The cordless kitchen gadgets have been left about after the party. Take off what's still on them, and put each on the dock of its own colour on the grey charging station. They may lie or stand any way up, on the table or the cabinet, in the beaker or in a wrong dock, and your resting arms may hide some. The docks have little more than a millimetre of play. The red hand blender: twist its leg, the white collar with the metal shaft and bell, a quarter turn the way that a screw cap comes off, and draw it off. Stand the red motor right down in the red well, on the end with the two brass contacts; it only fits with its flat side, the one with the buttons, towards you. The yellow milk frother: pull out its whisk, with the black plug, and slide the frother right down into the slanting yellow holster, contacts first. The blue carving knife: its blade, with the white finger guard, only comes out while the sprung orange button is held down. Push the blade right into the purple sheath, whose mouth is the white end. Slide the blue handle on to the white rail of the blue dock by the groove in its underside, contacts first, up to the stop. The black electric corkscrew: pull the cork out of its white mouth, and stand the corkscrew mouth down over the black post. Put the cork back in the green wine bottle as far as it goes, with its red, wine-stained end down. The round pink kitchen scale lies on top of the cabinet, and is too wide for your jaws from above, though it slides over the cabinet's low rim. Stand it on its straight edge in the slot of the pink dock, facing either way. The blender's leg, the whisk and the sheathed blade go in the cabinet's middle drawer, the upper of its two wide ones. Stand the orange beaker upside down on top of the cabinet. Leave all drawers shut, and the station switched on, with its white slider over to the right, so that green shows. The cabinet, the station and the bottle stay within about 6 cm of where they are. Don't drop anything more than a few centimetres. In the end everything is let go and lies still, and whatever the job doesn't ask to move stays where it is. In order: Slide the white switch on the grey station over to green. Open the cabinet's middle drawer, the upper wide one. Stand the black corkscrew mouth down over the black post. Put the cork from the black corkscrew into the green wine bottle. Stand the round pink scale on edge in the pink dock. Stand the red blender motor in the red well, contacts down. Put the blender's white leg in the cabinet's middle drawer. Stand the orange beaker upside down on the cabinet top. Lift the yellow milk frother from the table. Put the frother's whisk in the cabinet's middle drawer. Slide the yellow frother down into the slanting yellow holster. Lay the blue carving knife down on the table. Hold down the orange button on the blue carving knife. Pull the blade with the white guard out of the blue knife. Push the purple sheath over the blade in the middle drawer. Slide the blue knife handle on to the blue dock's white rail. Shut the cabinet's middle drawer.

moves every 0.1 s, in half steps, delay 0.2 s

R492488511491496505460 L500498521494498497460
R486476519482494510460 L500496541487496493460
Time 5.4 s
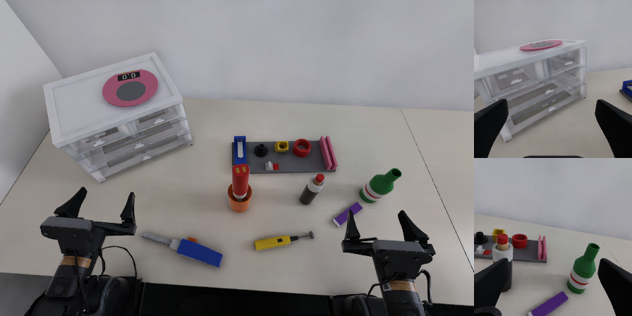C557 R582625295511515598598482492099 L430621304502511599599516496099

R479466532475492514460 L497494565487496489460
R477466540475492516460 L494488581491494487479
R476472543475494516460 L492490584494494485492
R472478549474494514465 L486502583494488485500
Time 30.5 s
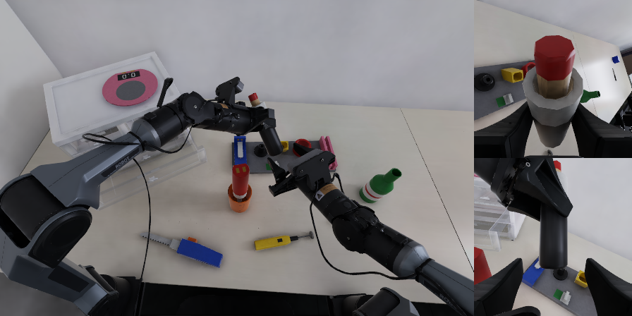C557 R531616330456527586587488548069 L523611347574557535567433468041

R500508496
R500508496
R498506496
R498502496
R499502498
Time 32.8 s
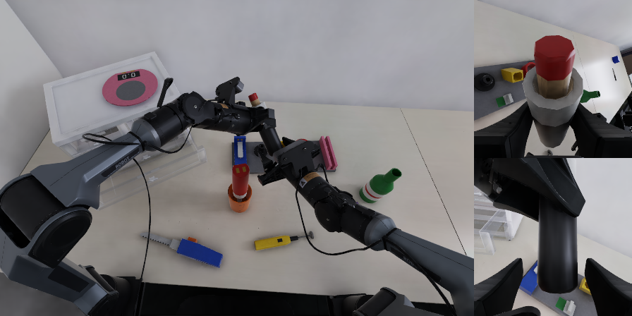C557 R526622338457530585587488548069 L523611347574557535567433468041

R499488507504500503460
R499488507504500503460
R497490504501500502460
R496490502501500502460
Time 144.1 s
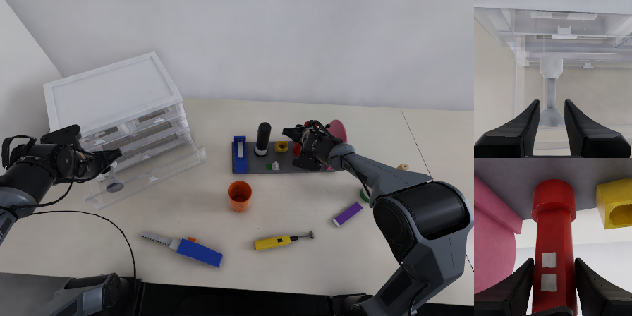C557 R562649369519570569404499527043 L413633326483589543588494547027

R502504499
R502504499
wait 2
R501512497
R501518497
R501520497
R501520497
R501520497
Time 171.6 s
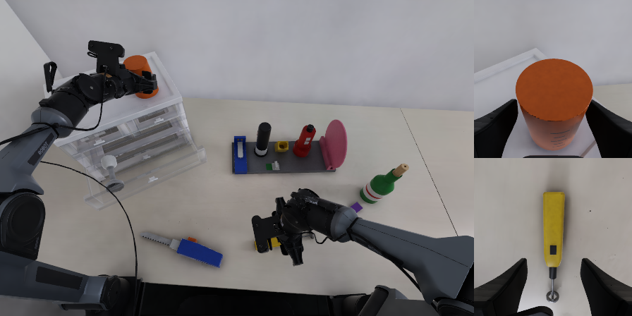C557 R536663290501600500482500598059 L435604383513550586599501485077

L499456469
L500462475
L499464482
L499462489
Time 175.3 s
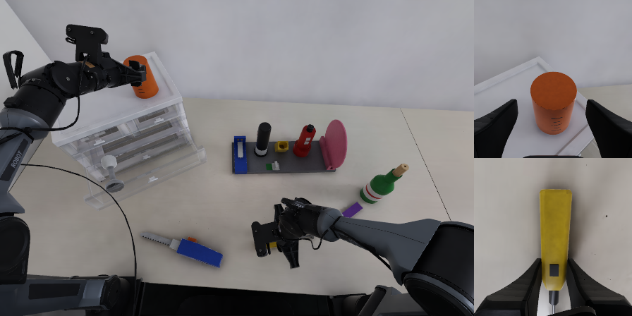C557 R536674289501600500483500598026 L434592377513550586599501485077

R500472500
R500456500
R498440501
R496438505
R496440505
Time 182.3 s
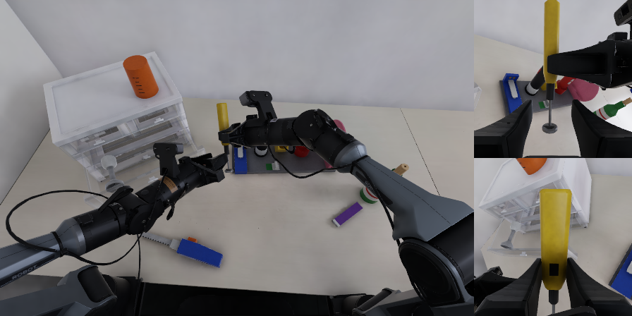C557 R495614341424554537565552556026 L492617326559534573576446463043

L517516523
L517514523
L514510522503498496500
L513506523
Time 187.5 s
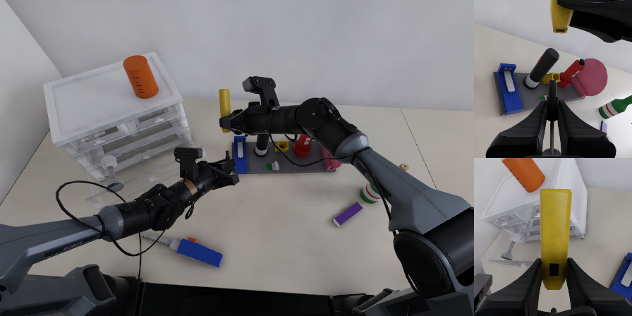C557 R496608347425551541565552555026 L500628329560537571577447463011

L447500541483488511490
L436492549481486515490
L445486542484488513490
L443484541483488514490
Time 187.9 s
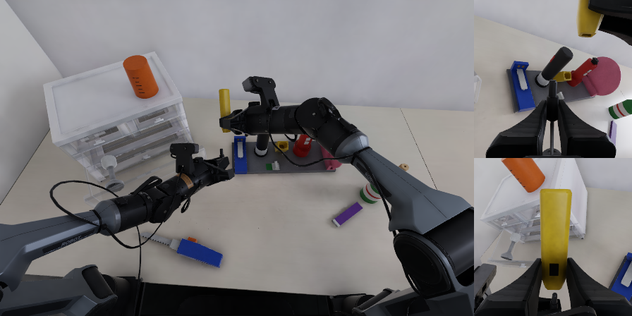C557 R496608347425551541565552555026 L493630334553547571582450472011

L436486545479488516490
L443486541484490516490
L437486539482488517490
L432488542477486517490
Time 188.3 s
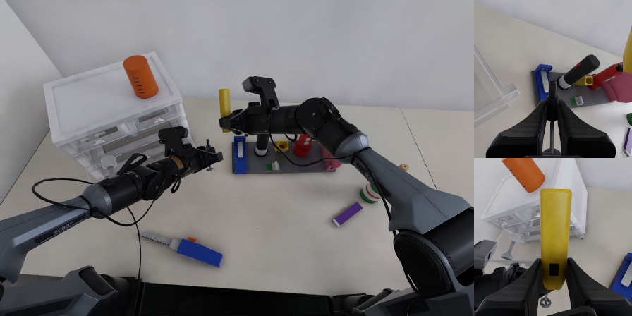C557 R496608347425551541565552555026 L483630341543559569588456483011

L441492535479488516490
L435498536478486519490
L427500538478482521490
L439498531483484519490
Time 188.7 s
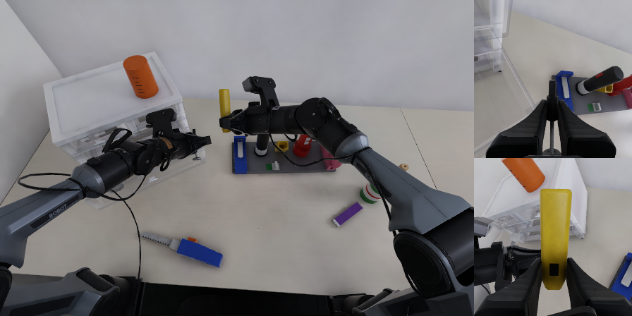C557 R496608347425551541565552555026 L474628347533569564592462493011

L435498536482482521490
L431500545480480522490
L441500537483484519490
L446524527485484518490
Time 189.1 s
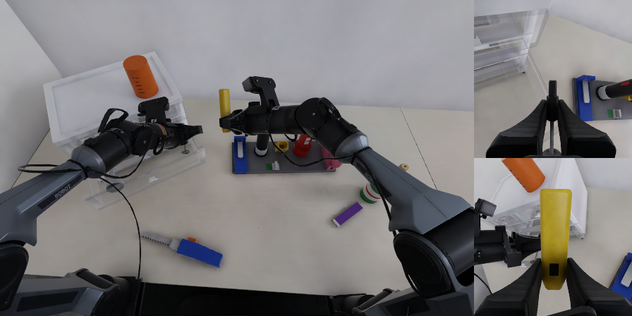C557 R496608347425551541565552555026 L465629353520579559596472505011

L452546520486486517490
L462560514489488513490
L473562508493490508490
L482560505497494504490
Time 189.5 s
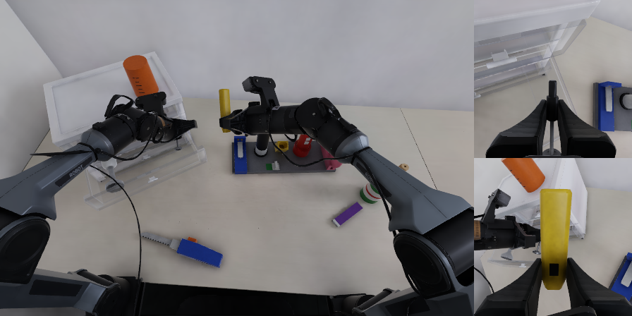C557 R496608347425551541565552555026 L458636357509584553597481513011

L489560504
L489552504
L490546503
L489526504
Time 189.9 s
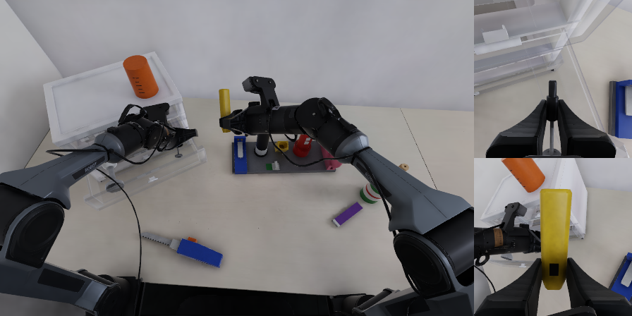C557 R496608347425551541565552555026 L458646357507585551597483514011

L491512505
L491500505501496502514
L490498503501496502514
L489498501501498502511
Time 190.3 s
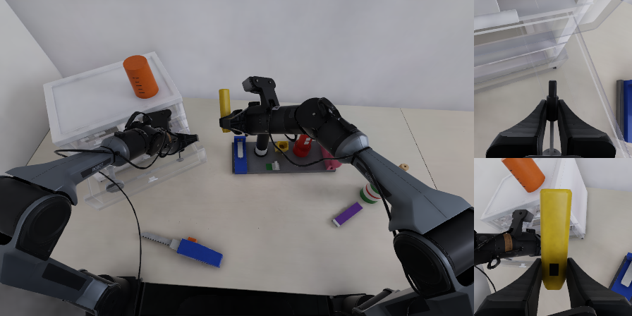C557 R496608347425551541565552555026 L457650357507585552597483515013

L489498501
L492498502
L494498501
hold
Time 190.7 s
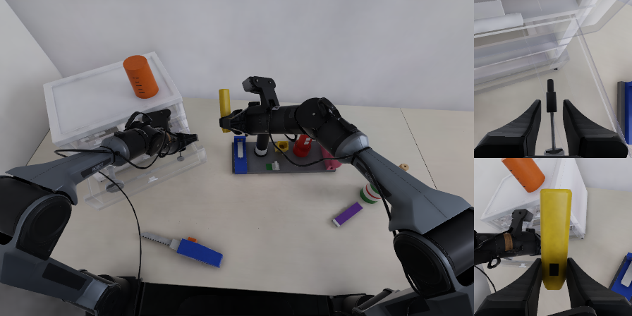C557 R496608347425551541565552555026 L457650358507585552597483515024

hold
hold
L499482487
L501464477
L500442470
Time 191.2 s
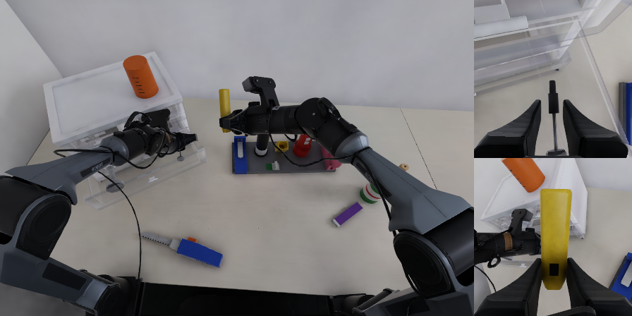C557 R496608347425551541565552555026 L456650358506585552597483515024

L500428470
L505428479
L509428488
L511450494
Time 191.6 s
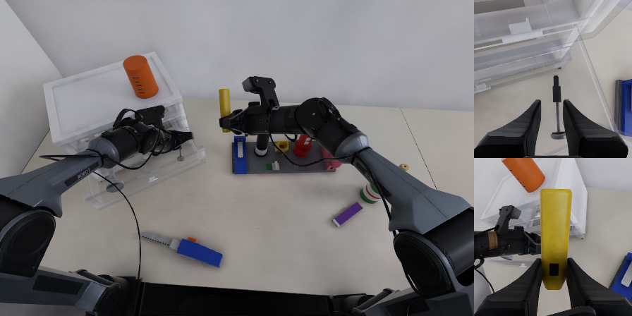C557 R496608347425551541565552555026 L454641354504585552597485517024

L511470494
L510484497
L511488499
L511486499
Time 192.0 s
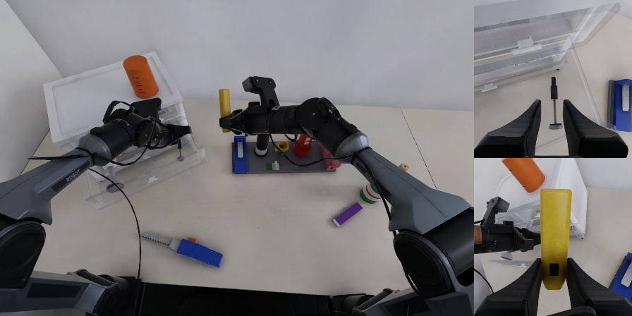C557 R496608347425551541565552555026 L454636353504585552597485517024

L511486499
L509488500
L504492500
L503496501
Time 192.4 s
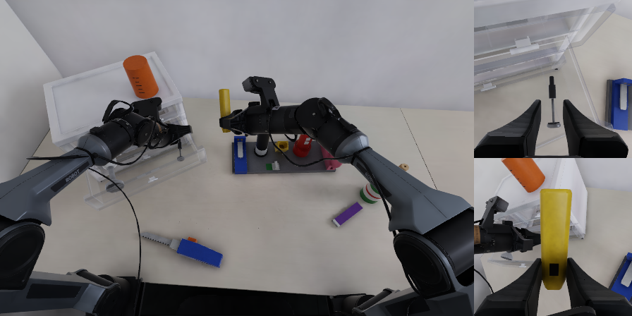C557 R496608347425551541565552555026 L455635353505585552597484516024

hold
hold
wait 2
R509506488 L514488497503506494527
R517514477503500496490 L528474493508512489527
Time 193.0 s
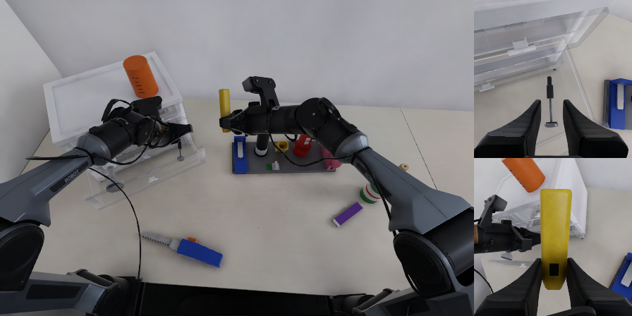C557 R496608347425551541565552555026 L456634353506585552597484516024

R527522462504502495490 L547456490514520483514
R533524457507504496490 L558446489516526480500
R527516467508504498490 L549458489514522483500
R521510477506504499490 L551458488513520482500
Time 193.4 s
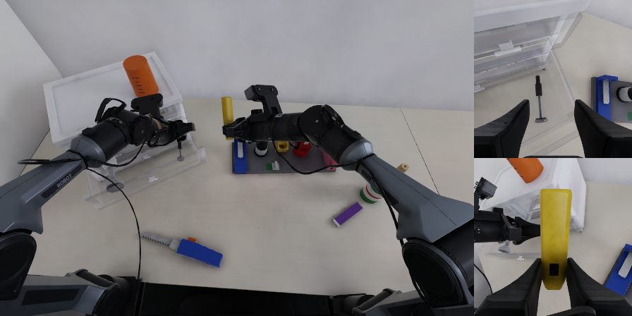C557 R499612341426554541567550555026 L462628352517581556597475506050

R519506480506504499490 L557454487514522481500
R515504485504502500490 L549458489514520483500
R510502490 L553454489515520482500
R505498497 L557448487517522481500
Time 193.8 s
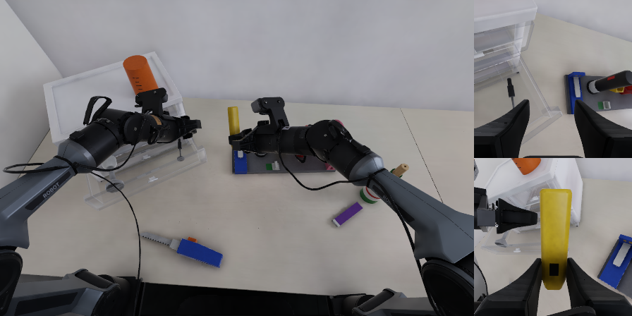C557 R502614338427554542568548556026 L471620349533575558593465492050

R504496498 L550454491515520482500
R504496500 L553450489515520482500
R504496500 L558444489517520481500
R503498501 L552446490515518482500
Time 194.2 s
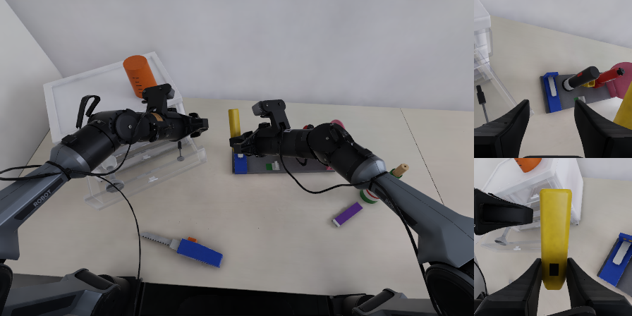C557 R502615337427553542567548556026 L479613347547567557588458478050

L545450491515516482500
L541458491515512485500
L537462493513510486500
L531468494510508490500
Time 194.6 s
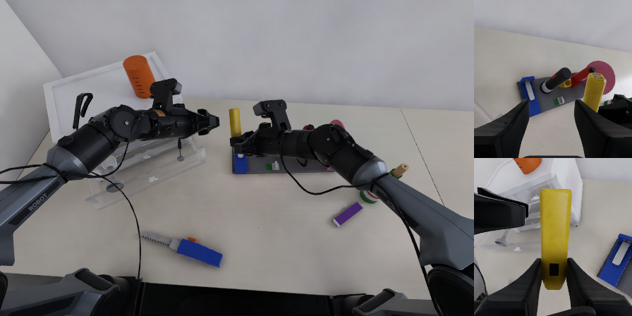C557 R503614337427553543568548556026 L488606344559558556580452466050

L523474496509506491500
L513480499506502494500
L512484500506502494500
L511486503507500496500
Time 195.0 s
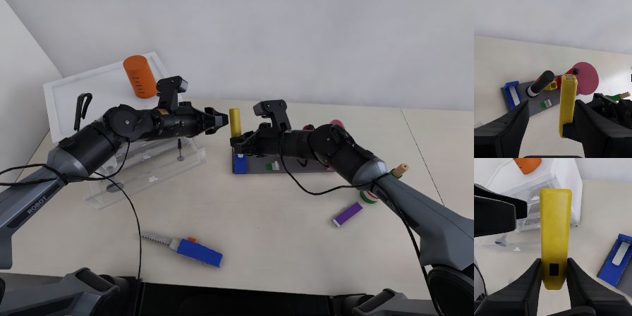C557 R503614337427553543568548556026 L493602343565553555576449460050

L513484502507502496500
L512484500506502494500
L513486499506502494500
L512488500504500495500
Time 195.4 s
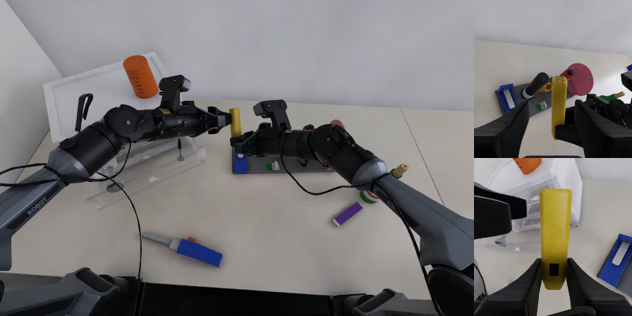C557 R503614337427553543568548556026 L495600342567550555574449457050

L506492503
L500494504
L498496505
L497496506
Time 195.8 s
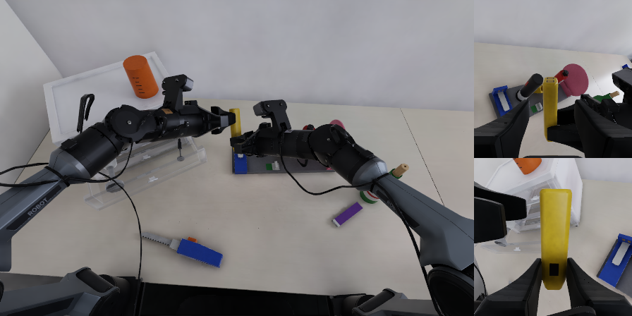C557 R503614337427553543568548556026 L497599341568549555573448455050

L497496506
L497496506
L498496505
L497498504
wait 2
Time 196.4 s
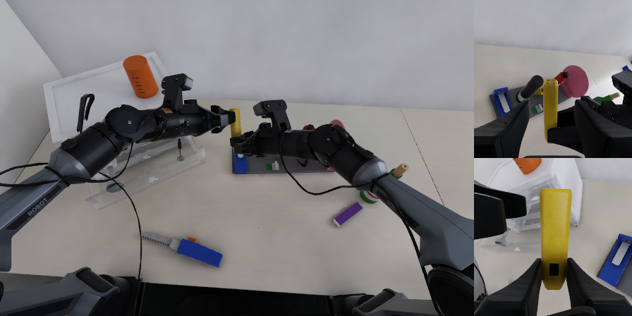C557 R503614337427553543568548556026 L496598342568548556573448455050

hold
L510510510
L518516520497498499500
L520518519
L521524521
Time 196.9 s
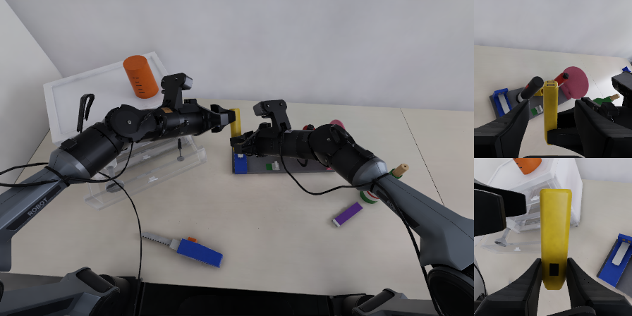C557 R503614337427553543568548556026 L497598343568547557573448456050

L521526518
L520522516
L517520514
L516520512
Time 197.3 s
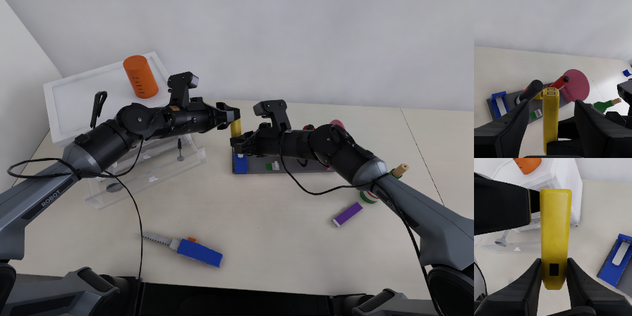C557 R503614337427553543568548556026 L500600346567547557573447457050

L516520512
L517522511
L517520511
L514518508
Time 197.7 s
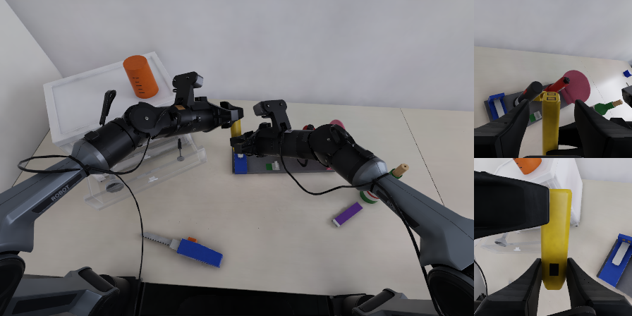C557 R503614337427553543568548556026 L501601347567547557573447457050

L509516504
L506514503498502501460
L505512502498502501460
L505514502497502504464
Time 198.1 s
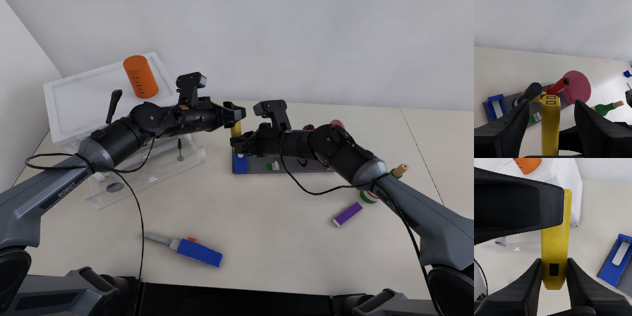C557 R503614337427553543568548556026 L503602348568547557573447457037

L506514499497502504482
L506514499496502502482
L504514498496502502482
L504512498
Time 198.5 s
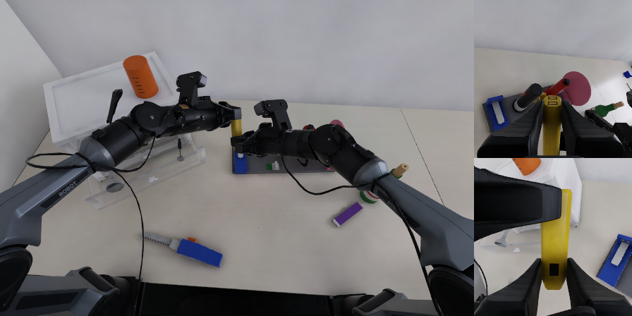C557 R503614337427553544568548556026 L503602349568547557573447457020

L502510499
L502508499
L501508497
L501506497
L501506497
L501506497
L501506497
L501504497
L501504497
L501504497
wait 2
R499498498502500499522
R499498498502500499522
R500498500502500499517
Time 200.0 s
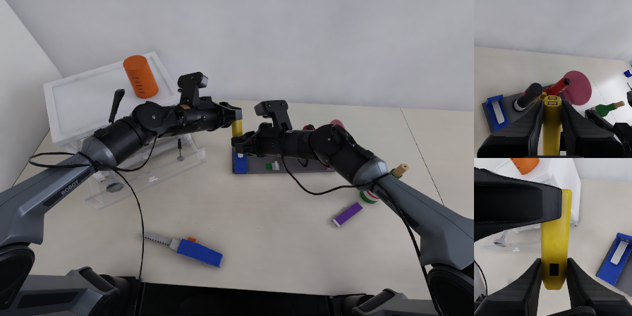C557 R503615337427553544568548555028 L503603349568547557573447457020

R505502502 L494488506
R517496498 L495482507505496497490
R526490490 L495482507506498499490
R537482480 L495482507505498497490
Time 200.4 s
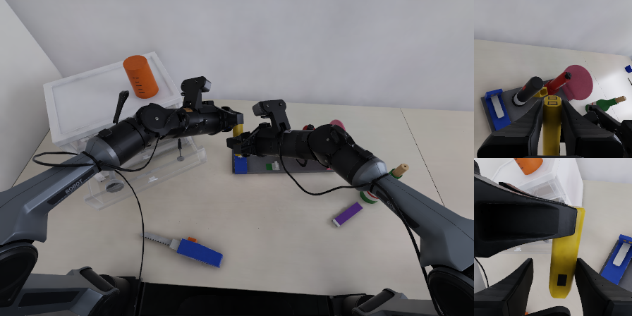C557 R502614337427552544568547557045 L504606348568550554573447457020

R545482470 L494484506505498497490
R541490471493500499500 L496486505505498497490
R535498472490498499500 L497488504
R522508481490498499500 L490496503492492493490
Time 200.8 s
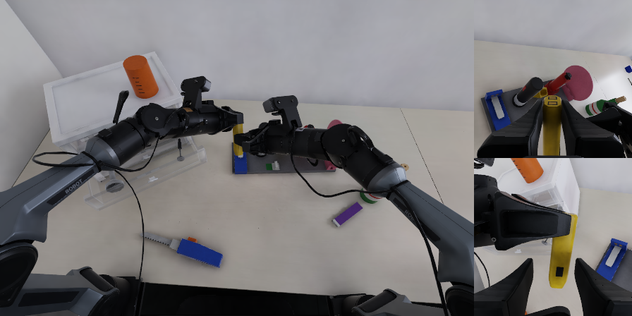C557 R508607335427550547568545558045 L504605348568549554573447457020

R514514488490500499500 L481506503482486487490
R507518492491500500500 L477512504471482480490
R505518493493500499500 L476518502466482480490
R495508482496510500510 L480522497462482477490
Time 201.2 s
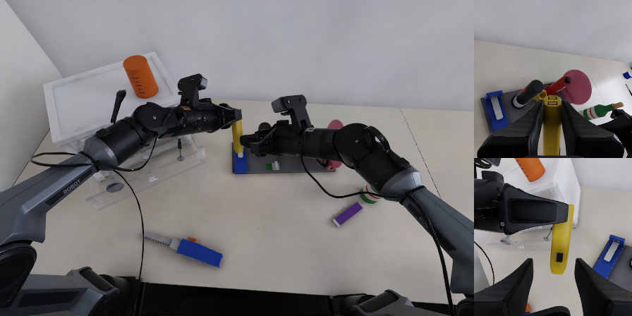C557 R510606333427551545568546558045 L502604350567549556573441465020

R483498473500518500510 L483524494461482476490
R476488470507530505505 L483526494460482477490
R478484473514536508500 L481524494460482477490
R485496481519536517500 L481522494461482476490
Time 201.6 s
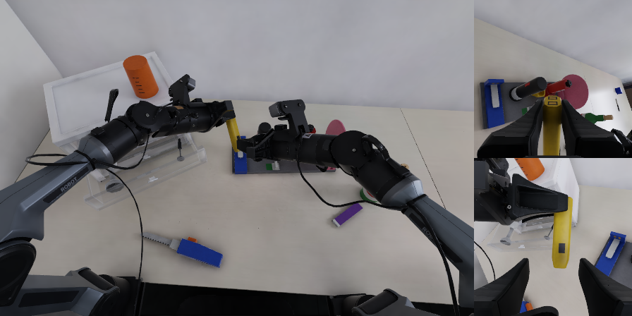C557 R508605329430551551571545554055 L498607350566551555568428485020

R487504489521534522500 L483524494461482476490
R488516495523530526500 L483526494461482476490
R487520498524528528500 L484526493460482477490
R496518509524522530500 L485524494462484477490
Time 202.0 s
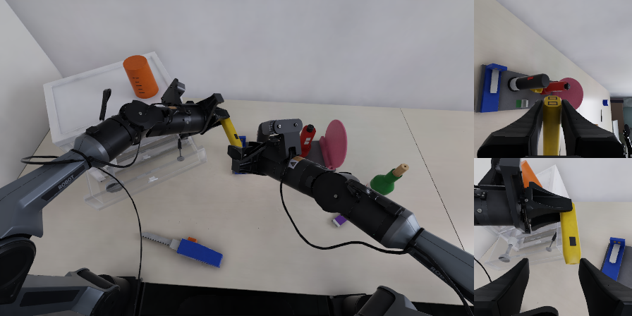C557 R504606325436538567576546546055 L494609351567552553558419506020

R502518517524514528500 L487524493466486480490
R506518519520508523500 L492524493471490484490
R502512512513502516500 L496522493478494489490
R501508513509502511500 L498520492482496492490
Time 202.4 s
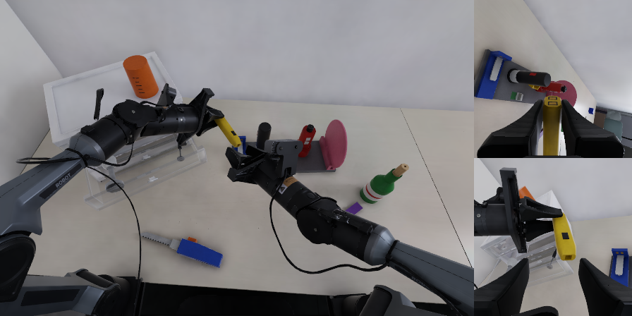C557 R504609326440519577573552544055 L491610351567553552547415525020

R498510517508502510500 L498522492482496492490
R496512518507500508500 L498522492479496491490
R497516520507500508500 L497524495479496491490
R499514514504500507500 L499522494483498494490
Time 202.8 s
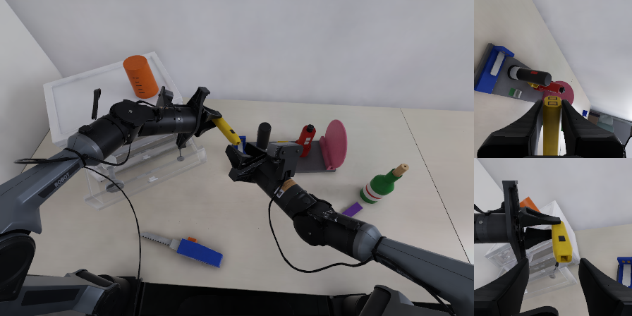C557 R504609329439511579570554546055 L490611351567553551543415532020

R499512507 L502520495486500496490
R502510504 L503520494489500497490
R501510502 L505518493492502498490
R501512502 L503518494492502498490
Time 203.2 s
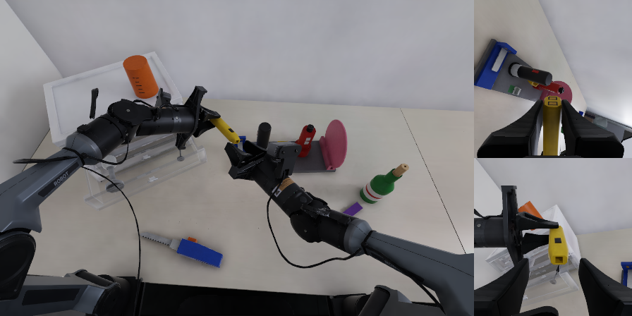C557 R503609330439508579569555548055 L490611351568554550540416536020

R501512502 L503518494493502499490
R501510502 L503516496494502501490
R501506502 L503512496
L501506497
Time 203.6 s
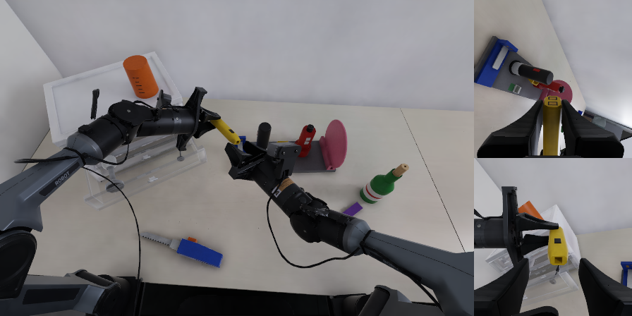C557 R503610330439508579569555547055 L490612351568554549539416538020

hold
hold
hold
R493500516
R488500527
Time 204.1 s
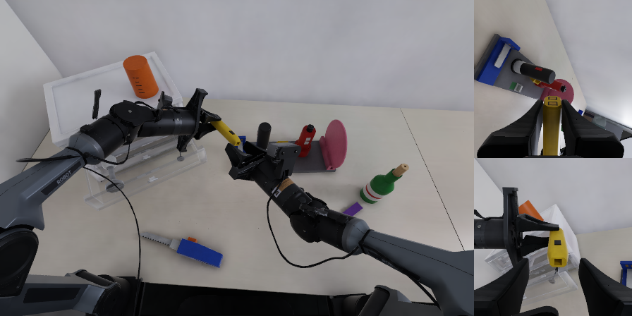C557 R503610331439508579569555547055 L490613350568555548539417539020

R487496526503500501500
R484492525
R485492522
R485490522
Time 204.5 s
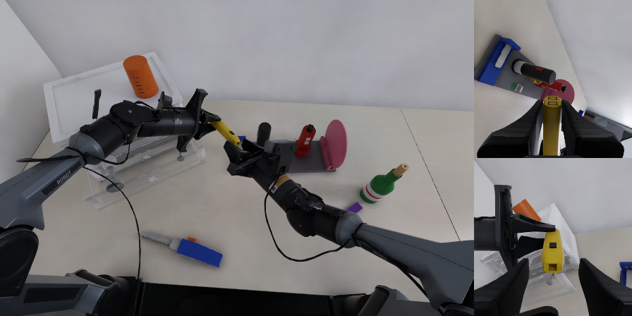C557 R502612334439509579569555547055 L490613350568555548539417539020

R486488517
R488488516
R488490516
R486490517
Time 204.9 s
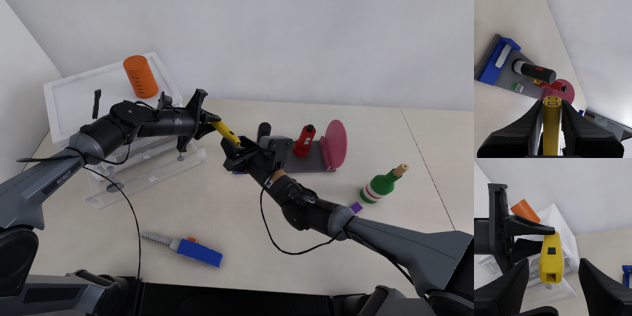C557 R500612337439509579569554547055 L490613350568555548539417539020

R486490517
R491490512
R494490506
R496490505501502502460
